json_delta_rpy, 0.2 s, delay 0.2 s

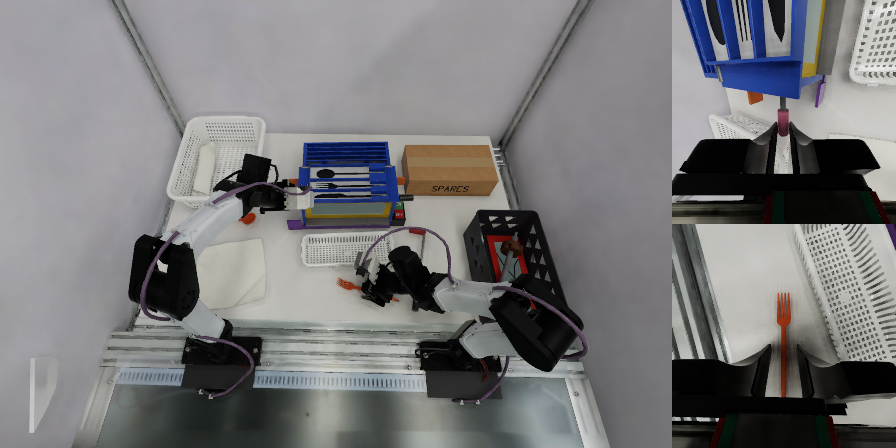R 174 -69 19, 22 76 -62, 96 -28 0, 39. L 396 180 135, 49 -41 -77, -85 -5 -52, 16. Camera -171 2 960, 51 2 -86, 3 -100 0

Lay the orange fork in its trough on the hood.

{"right": {"rotation": {"roll": 0.0, "pitch": -0.3, "yaw": 0.4}, "grip": 0.00}, "left": {"grip": 0.00}}
